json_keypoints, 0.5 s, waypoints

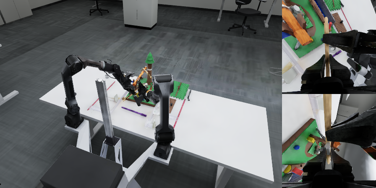R 345 -3 138, 64 72 -28, -4 39 92, 11. L 300 27 134, 21 -46 -86, -51 -81 31, 11. Camera -614 -423 926, 72 31 -62, 38 -92 -1
{"right": {"points": [269.1, -89.3, 171.1, 346.0, -8.9, 123.6, 344.6, 3.3, 152.3]}, "left": {"points": [274.8, 82.8, 237.1, 291.8, 14.9, 138.4, 307.5, 40.0, 128.8]}}

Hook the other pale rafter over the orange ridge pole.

{"right": {"points": [270.1, -89.8, 170.8, 346.8, -7.6, 127.8, 345.8, 0.5, 146.0]}, "left": {"points": [271.2, 93.1, 254.6, 283.5, 18.4, 158.4, 307.8, 57.2, 143.5]}}
